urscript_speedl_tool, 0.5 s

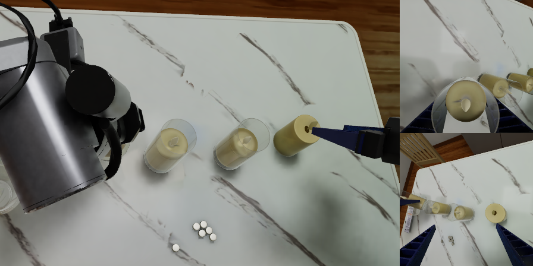R 385 547 243, -57 70 42, 82 49 31, 103. L 81 622 231, 29 88 37, 90 -38 21, 52. Camera 716, 30 89 35, 95 -32 0

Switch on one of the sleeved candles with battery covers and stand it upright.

speedl(in_tool([-0.065, 0.103, 0.031, -0.24, 0.10, -0.64]), a=5) # right
rq_move(0) # right
speedl(in_tool([-0.028, -0.035, 0.053, 0.49, 0.31, 0.39]), a=5) # left
rq_move(228) # left
